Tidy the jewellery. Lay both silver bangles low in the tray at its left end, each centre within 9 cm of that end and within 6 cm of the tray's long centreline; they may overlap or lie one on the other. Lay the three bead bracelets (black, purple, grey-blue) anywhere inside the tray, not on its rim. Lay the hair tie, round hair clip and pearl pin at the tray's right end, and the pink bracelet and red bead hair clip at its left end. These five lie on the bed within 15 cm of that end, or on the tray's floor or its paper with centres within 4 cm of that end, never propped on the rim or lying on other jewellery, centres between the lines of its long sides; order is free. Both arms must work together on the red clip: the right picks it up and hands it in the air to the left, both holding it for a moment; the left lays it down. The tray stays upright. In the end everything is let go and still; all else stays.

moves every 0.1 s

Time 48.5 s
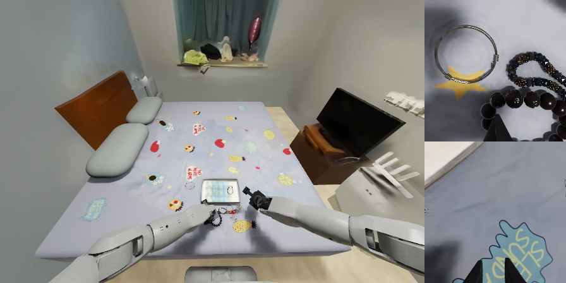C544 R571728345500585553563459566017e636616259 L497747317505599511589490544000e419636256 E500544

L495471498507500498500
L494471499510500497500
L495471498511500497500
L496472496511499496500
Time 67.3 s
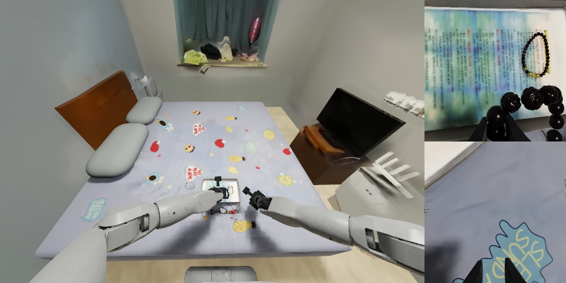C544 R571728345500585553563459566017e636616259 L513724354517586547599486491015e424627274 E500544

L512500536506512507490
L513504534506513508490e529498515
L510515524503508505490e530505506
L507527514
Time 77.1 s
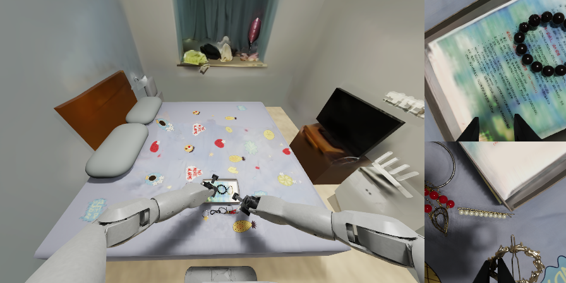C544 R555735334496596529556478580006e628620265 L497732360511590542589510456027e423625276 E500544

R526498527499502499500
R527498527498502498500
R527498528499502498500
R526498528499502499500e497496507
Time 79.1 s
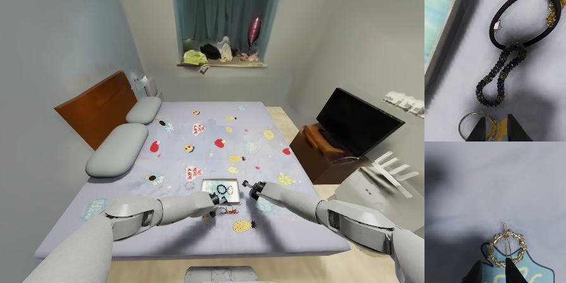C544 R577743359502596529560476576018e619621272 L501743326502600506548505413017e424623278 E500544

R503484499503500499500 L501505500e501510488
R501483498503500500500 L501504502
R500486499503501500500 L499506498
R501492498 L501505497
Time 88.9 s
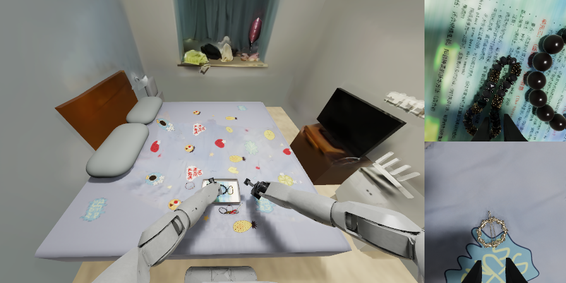C544 R577733358503593536561470573018e627617269 L505750359507597522596487526015e456640266 E500544

R470502486495501501500 L501499501500500500509
R465502485495501501500
R458502483494501502500 L500488500502501501500
R458502482494501503500 L500477500504503502500
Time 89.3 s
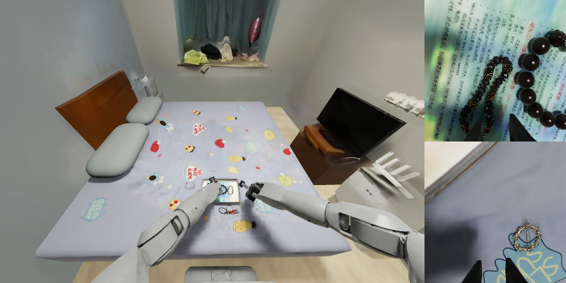C544 R566734352503596528563476574018e624619270 L507745361507597524596487524020e454640266 E500544

R460502484494501502500e485505508 L499469497505505501500
R462502484494501501500e484503510 L488472492505505503500
R462500486495500501500 L475482484505505504500e464508473
R461498489496500502500 L467489480505505504500e463507470
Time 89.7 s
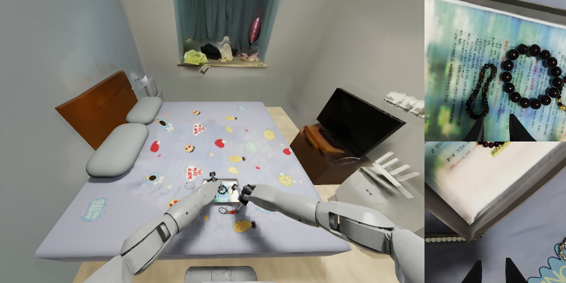C544 R553735345502598520565483575018e618622272 L504731362507594534598487516020e442641261 E500544

R461499486495501502500 L463499474504504504500
R462501484494501501500 L462505473503505504500
R460503480493501501500e479504510 L461505476504504504500
R460502481493501502500e479502512 L461502479504504503500
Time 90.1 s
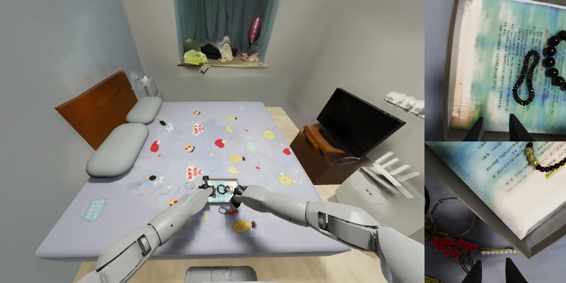C544 R538736337500599511567492574018e611625274 L490730354504592540599491509020e427641252 E500544

R461499486495500501500 L463501479504504503500
R463497492496501501500 L462502478504504504500e468496473
R463502488495501501500e476502510 L463502477504504504500e470495472
R463505485495501502500 L464504474503504504500
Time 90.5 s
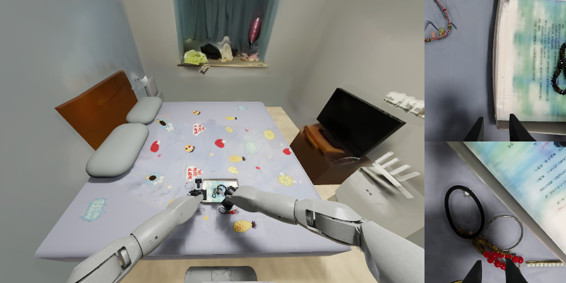C544 R525736332499600504568498573018e603626277 L477729349503588547600496502020e415639244 E500544

R476502491 L477505481501503502500
R481506494501500501500e488501504 L478504484502502502500
R483511494503500501500e489501503 L479501487503502502500
R486512493504500501500 L481501485502502502500
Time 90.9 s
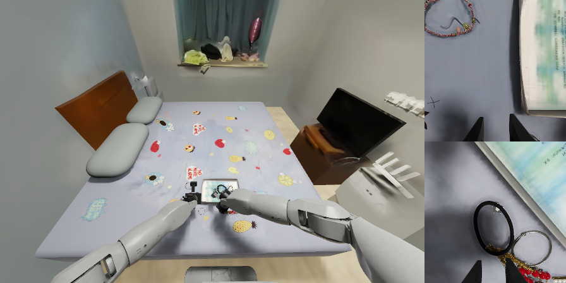C544 R518739330498600506568497573018e598627278 L469728345502586551600498499020e408636239 E500544

R488506496 L486504486
R491507496 L486504488500501502500
R493507498 L489503489501502501500
R495507499501499501500 L490503489
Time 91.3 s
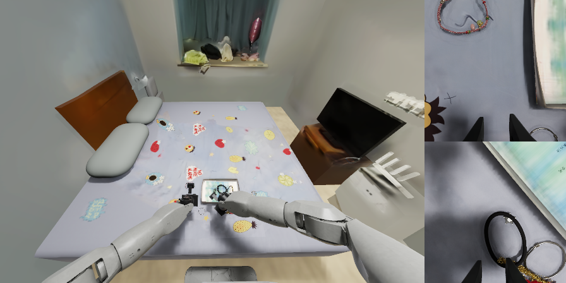C544 R515742329496600508569497573018e595629277 L464728343502585552600500497020e404634237 E500544

R495506499 L491504488500501501500
R498507499 L493504491
R498507500 L497504493
R497508499 L500504494e502503493
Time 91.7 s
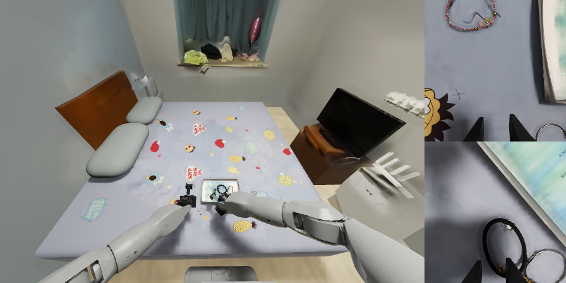C544 R515744329496600508568497573018e594629277 L461728342501585553600501496020e402633236 E500544

R497507498 L500504494e502503493
R497505498 L500505492
R497502498 L502505492
R497500499 L501503494
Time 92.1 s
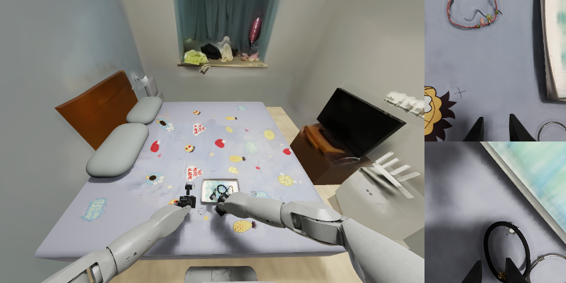C544 R515746329496600508568497573018e593629277 L461729341501585553600501496020e402634235 E500544

R497500499 L500501497
R497500499
R497500499
hold
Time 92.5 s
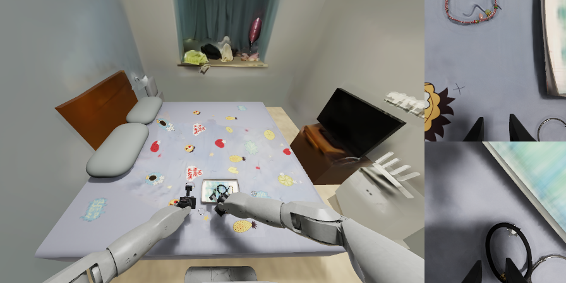C544 R514746329496600508568497573018e592630277 L461729340501585552600501496020e402634234 E500544

hold
hold
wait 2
R500502499503500498500
R499504497506500496500
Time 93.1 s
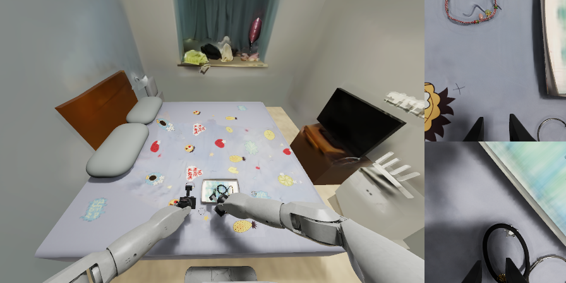C544 R515747329498599512568493573018e592630277 L461729340501585552600501496020e402634234 E500544

R497504495504500497500
R496505493
R498505499
R500505503
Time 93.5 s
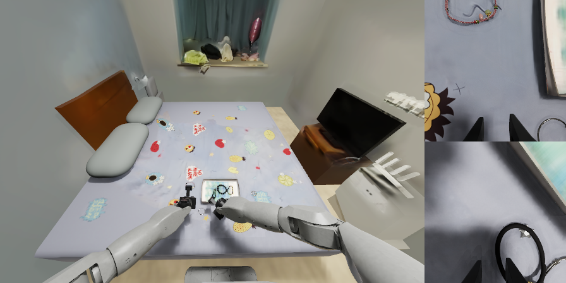C544 R514749327499599513568491573018e590632275 L461729340501585552600501496020e402634234 E500544

R501506504
R500506501
R499506500e494505494
R498506500e494506493
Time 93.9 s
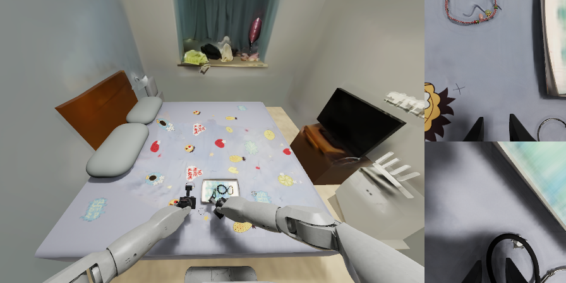C544 R514751328499599514567490573018e588633275 L461729340501585552600501496020e402634234 E500544

R500508497
R500508496
R500508499
R500500500
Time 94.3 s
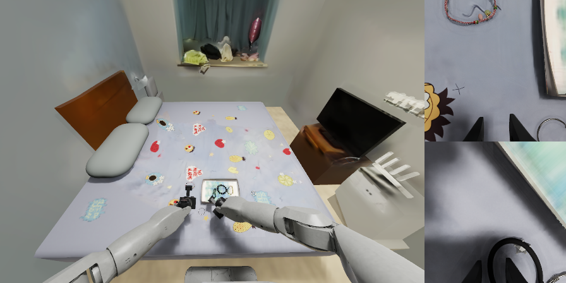C544 R514753328500599512568491573018e586634274 L461729340501585552600501496020e402634234 E500544

R500500500500500500500
R501501499
R501500498
R503501498
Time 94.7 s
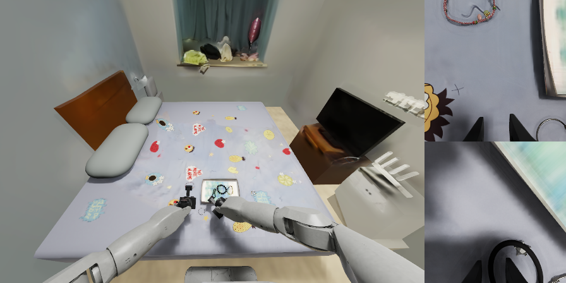C544 R513753329499599513568491573018e586634274 L461729340501585552600501496020e402634234 E500544

R503501499
R502502498
R502504499
R502504499500500500482
R502503499500500500482
R505503501502500499494
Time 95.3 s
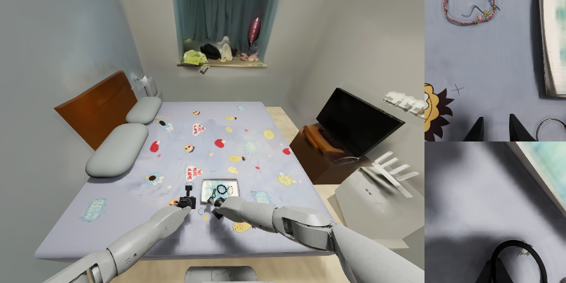C544 R512753327499599511567493574004e585634274 L461729340501585552600501496020e402634234 E500544

R503502502
R503502503
R503502502
R503496502
R503490502
R504479503504501501497
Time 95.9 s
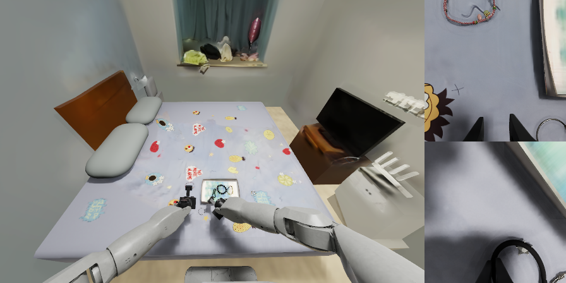C544 R513751327500599514567490574004e588633273 L461729340501585552600501496020e402634234 E500544

R502470503507501503497
R501465503510500506497
R502467501512500507497
R504468500513501507497
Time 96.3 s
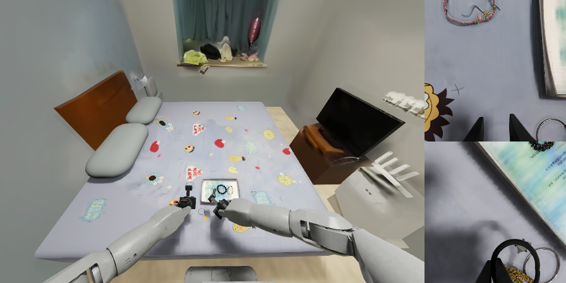C544 R513738328493596528568484572004e600632271 L461729340501585552600501496020e402634234 E500544

R504468500513501506497
R502472500510500506497
R501476502509500505497
R501485504505500503497
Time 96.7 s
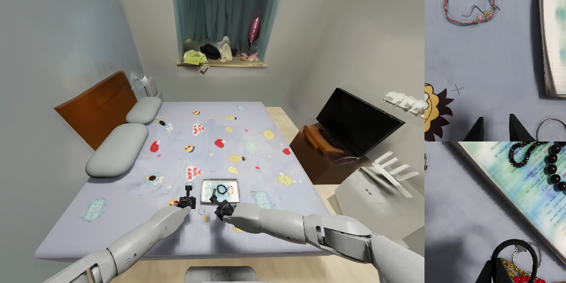C544 R513729327486590541569479569004e609630267 L461729340501585552600501496020e402634234 E500544

R501493504
R499496503
R499496504
R499496504
R499497503
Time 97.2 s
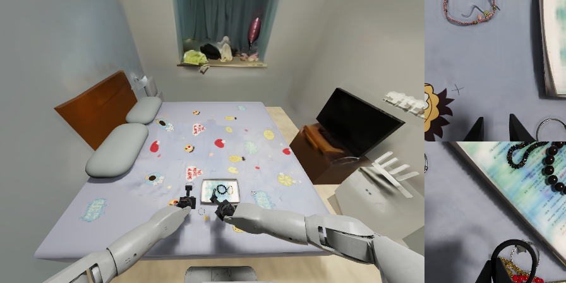C544 R513729327485590541569480569004e610630267 L461729340501585552600501496020e402634234 E500544

R499497502
R499498502
R500498502
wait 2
R507500507500503500497
R515499514500506501497
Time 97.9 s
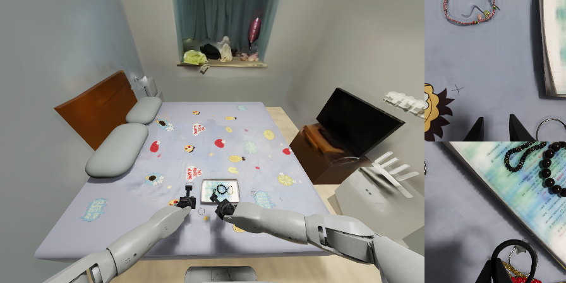C544 R514728329485590542571480568004e610630267 L461729340501585552600501496020e402634234 E500544

R523499520499509502497
R530501523498511502497
R532502524499512502497
R530502523499511503497
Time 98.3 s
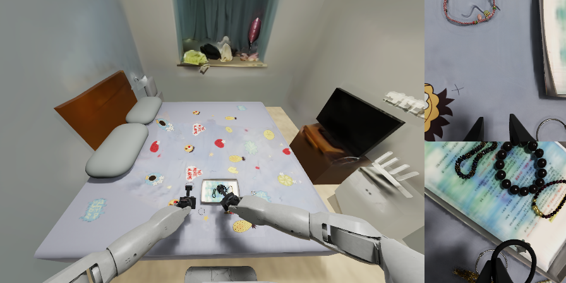C544 R523727340488589543581484557003e613629267 L461729340501585552600501496020e402634234 E500544

R529503520498510503497
R530503520498511503497
R530502522499511502497
R529501522499511502497
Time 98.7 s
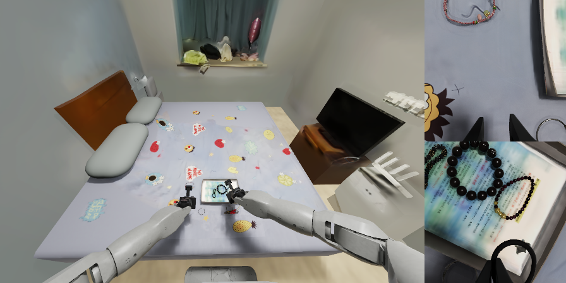C544 R534727350490589544589488544003e614628266 L461729340501585552600501496020e402634234 E500544

R528502521498511503497
R528501522498511503497
R529501523499511503497e499502496
R529501523499511503497e498503496
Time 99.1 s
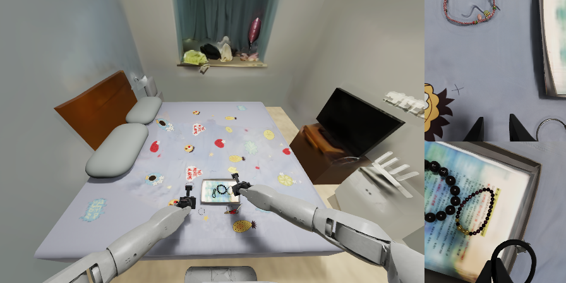C544 R543726359492590544595493532003e615628266 L461729340501585552600501496020e402634234 E500544

R527504520499510503497
R525505518499510503497
R526502520499511503497
R525500523499511503497
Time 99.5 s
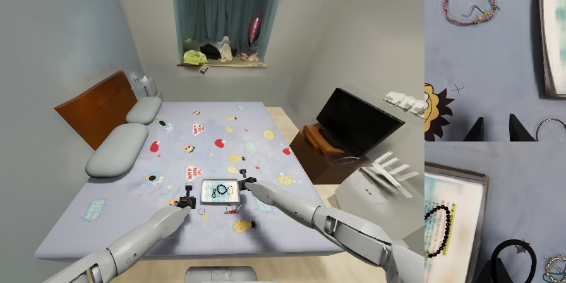C544 R557728369496590544599497515003e614628267 L461729340501585552600501496020e402634234 E500544

R522505523500510503497
R520508524500511504497
R510520514500507503497 L503502497495500500496
R500530506 L506505495490499500500
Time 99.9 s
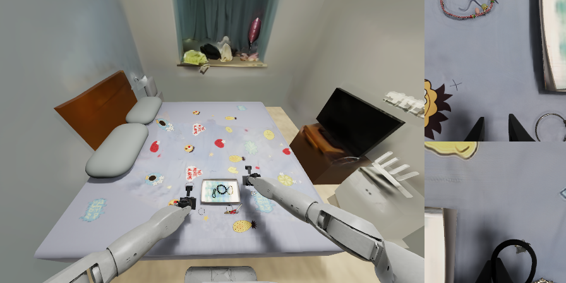C544 R565732378498589545600501503003e608629270 L462730338501588547600501496018e403635235 E500544

R491536501 L511505495486499500500
R486537498 L512505497484499500500
R485530499 L512501502484499500500
R487524501e464508505 L510500505485498500500
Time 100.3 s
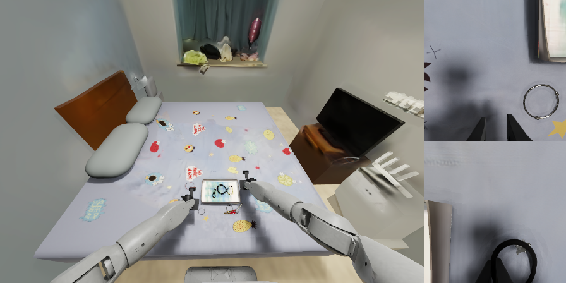C544 R562747377498590544600501504003e596632272 L466734333501597524600500497016e409637239 E500544

R492511503500499500514e477505503 L510501503485498500500
R495503500499500500514 L510503501484499500500
R497500499499500500511 L514506499489499500500
L516508499495499500500e508496521
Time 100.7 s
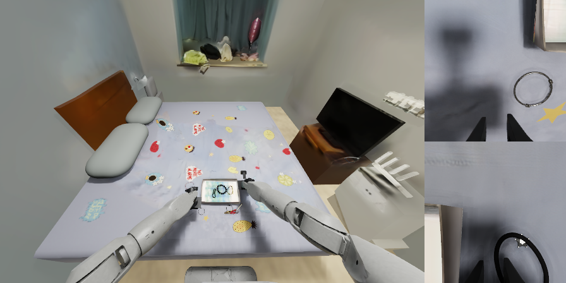C544 R559748378497590544600501504015e591633273 L470738331500600505600500499016e416639245 E500544

R500490500 L516514496500500500500e500494516
R501480499498500500500 L511514500505500499500
R501484500 L500506506505499501500
R505486500498501500500 L497504504
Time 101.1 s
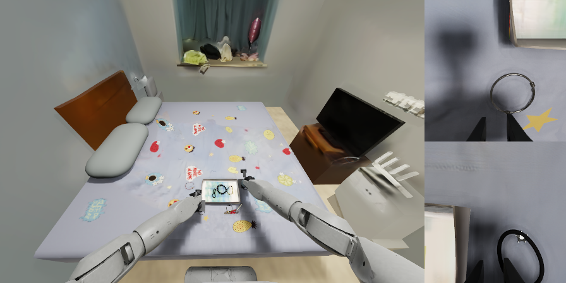C544 R559743378497590542600501505015e596632272 L475743329501600508600499499016e417639247 E500544

R504485499497501499500 L499505502e498495509
R501483500 L499505502e496493511
R501486500498500500500 L499501506
R501491499 L498496512
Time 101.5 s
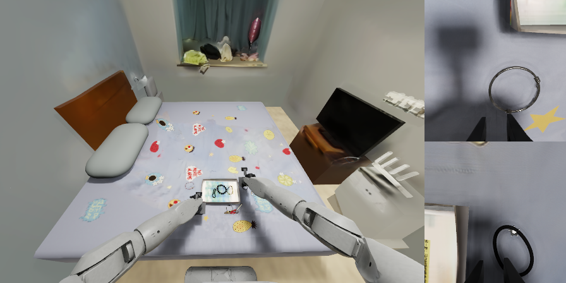C544 R560738378498592540600500504015e600631272 L476746327501600507600500498016e417638249 E500544

R501493499 L498497511
R501493499 L498500507
R501492500499500501500 L498502506e498494509
R502492500 L500502507e498494511
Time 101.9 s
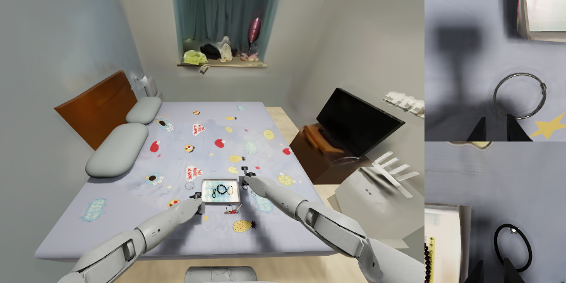C544 R560735378498592539600501505015e601631271 L475748326500600507600500498016e417637250 E500544

R502492499498501500500 L499499509
R501494499 L497497511
R500497500 L498497509
L498497507
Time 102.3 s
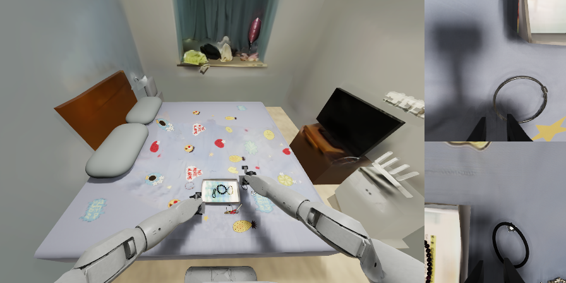C544 R560733378498592538600500504015e602630271 L475749327500600507600500499016e417637252 E500544

L499496507
L499496507
L499496507
L499497506
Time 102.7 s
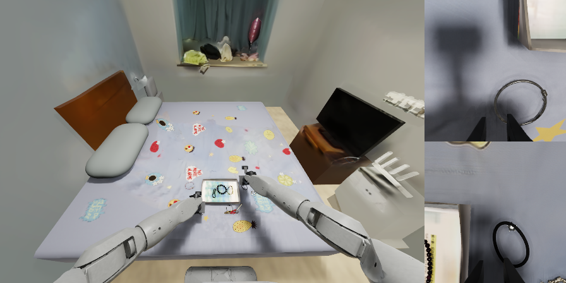C544 R560733377498593538600501504015e602630271 L475748329500600508600500499016e417637252 E500544

L500498503
hold
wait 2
L500502500501500499500
L500504500
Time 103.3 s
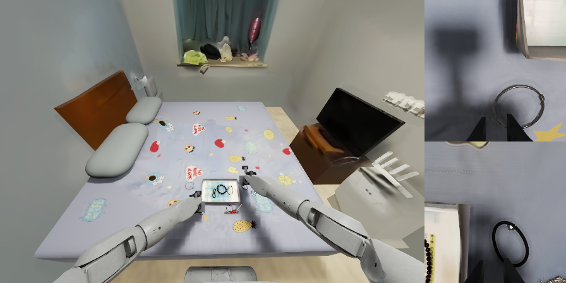C544 R560733377498593538600501504015e603630271 L475748330501600509600499499016e417637252 E500544

L499507498
L500508498
L501505498
L502504499
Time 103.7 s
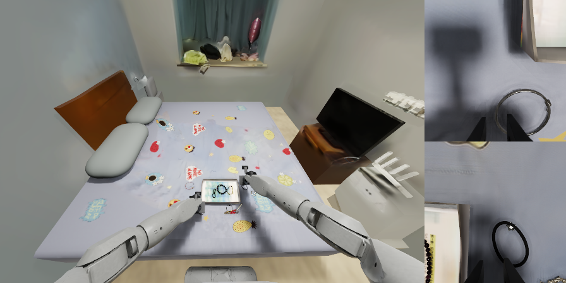C544 R560733377498593538600501504015e603630271 L475751329501600509600499499016e418637253 E500544

L500506500e501497506
L499504499e499496506
L499503502
L499504502
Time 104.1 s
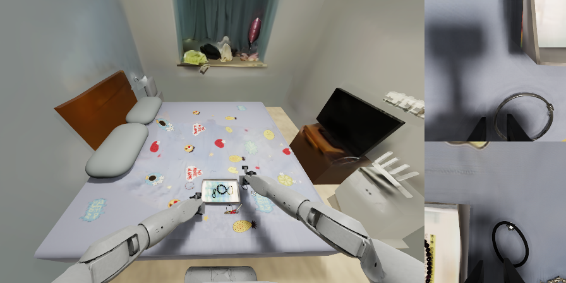C544 R560733377498593538600501504015e603630271 L475753329501600509600499499016e419636254 E500544

L499503501
L500500500
hold
L500499500
L499498499
L499499499
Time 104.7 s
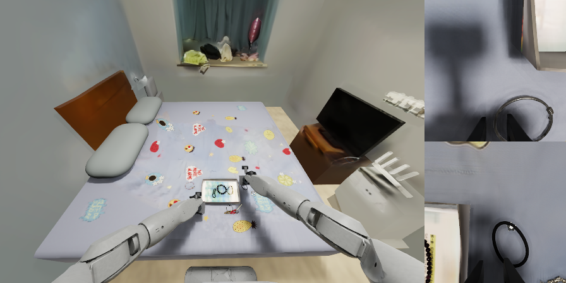C544 R560733377498593538600501504015e603630271 L475752330501600509600499499016e419637255 E500544

L500500498
hold
L499500498
L499503498
L499506498
L500505498499500500483
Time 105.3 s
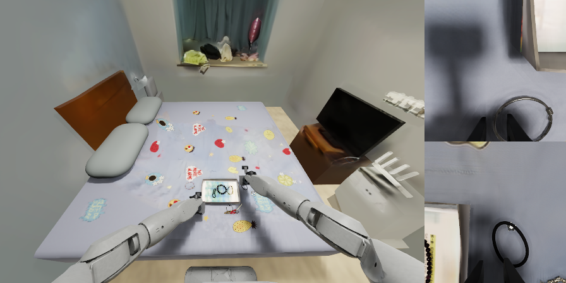C544 R560733377498593538600501504015e602630271 L474753330500600509600500499010e419636255 E500544

L499503498499501500483
L503503498
L503503499
L503503498
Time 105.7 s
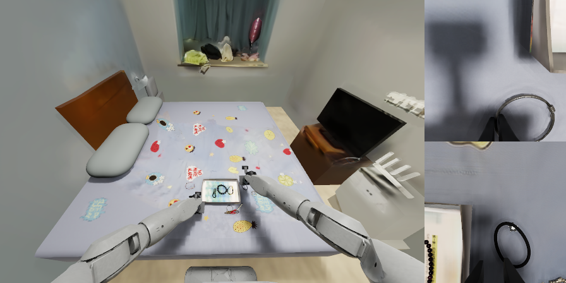C544 R560733377498593538600501504015e603630271 L474753330501600508600500498004e419636255 E500544

L502498498
L503493498
L501483498504499499497
L501475498507500499497
L496473498509500499497
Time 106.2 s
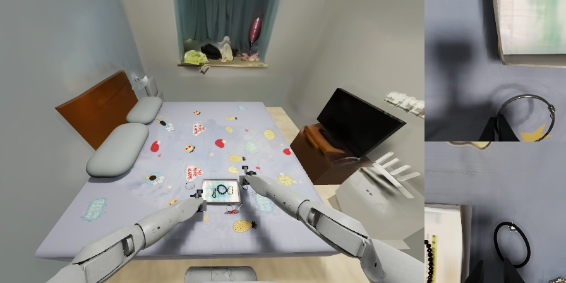C544 R560733377498593538600501504015e603630271 L478744332504599517600496498004e414635253 E500544

L492477494510500500497
L494477492511499499497
L497476492512500498497
L498480493510500499497
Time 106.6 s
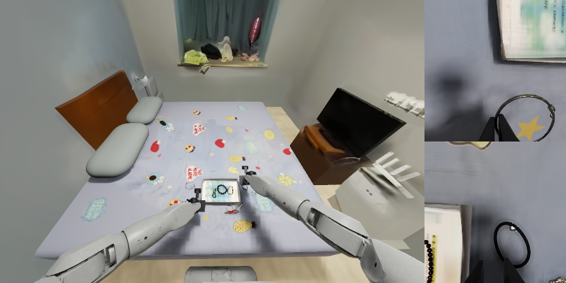C544 R560733377498593538600501504015e603630271 L477733332505594533600495498004e405632247 E500544

L496485494507500499497
L497493495
L498499495
L499501496
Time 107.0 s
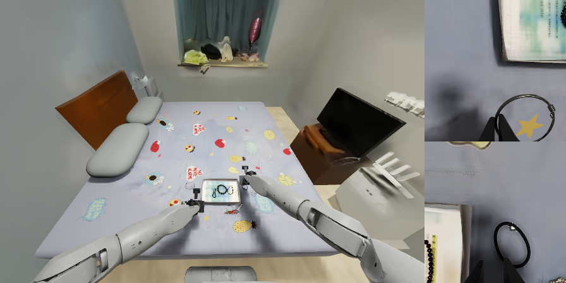C544 R560733377498593538600501504015e603630271 L475730332506592538600495498004e402630245 E500544

L499502496
L500502496
L500501496
L500501498
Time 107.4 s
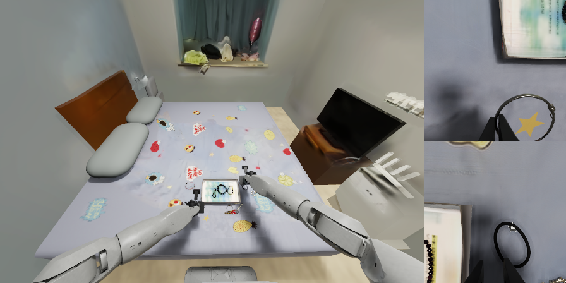C544 R560733377498593538600501504015e603630271 L476731331506593537600495498004e402630245 E500544

hold
hold
hold
R497500495499504502523 L503499509501504502497
R495500490497509505523 L506499518501509504497
